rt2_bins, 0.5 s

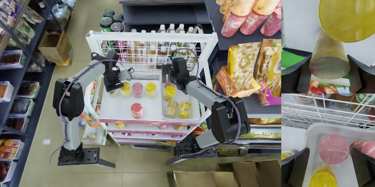R 405 -216 128, 78 5 -62, 7 -100 0, 82. L 379 143 73, 4 -16 -99, -98 -20 -1, 62. Camera -101 -22 896, 46 -1 -89, -5 -100 -1

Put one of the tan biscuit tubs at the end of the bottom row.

0 128 128 128 127 128 128 18 127 129 128 128 128 128 104
